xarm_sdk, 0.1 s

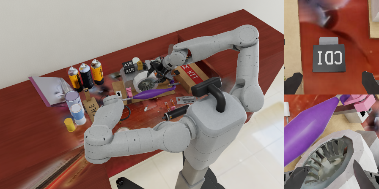R 450 26 195, 37 38 -85, 68 51 53, 54. L 445 304 53, 50 -7 -87, -14 -99 0, 70. Camera -363 525 1178, 57 -31 -76, -48 -88 0
right.set_servo_cartesian([450.2, 26.0, 194.5, 148.0, -4.1, 129.2])
right.set_gripper_position(558)
left.set_servo_cartesian([444.6, 303.9, 53.4, 180.0, -30.1, -8.0])
left.set_gripper_position(729)

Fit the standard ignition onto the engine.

right.set_servo_cartesian([430.5, 6.6, 167.2, 148.7, -19.8, 115.4])
right.set_gripper_position(555)
left.set_servo_cartesian([444.5, 303.9, 53.4, 180.1, -30.0, -8.1])
left.set_gripper_position(735)
